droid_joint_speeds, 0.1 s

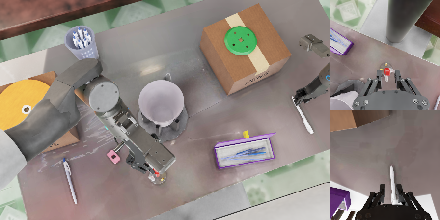R joints 26 55 -58 -59 70 58 11, 295 -430 44, -8 18 -98, -2 -98 -18, 23. L joints -63 32 95 -90 -10 -11 -75, 230 36 216, -52 -25 -82, -44 90 0, 25. Camera 117 51 1045, 27 -9 -96, -32 -95 0

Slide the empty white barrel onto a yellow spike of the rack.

[0.01, -0.03, -0.03, 0.05, -0.02, -0.02, 0.02, 0.67, 0.01, -0.01, 0.02, 0.03, 0.01, -0.02, 0.01, 0.64]
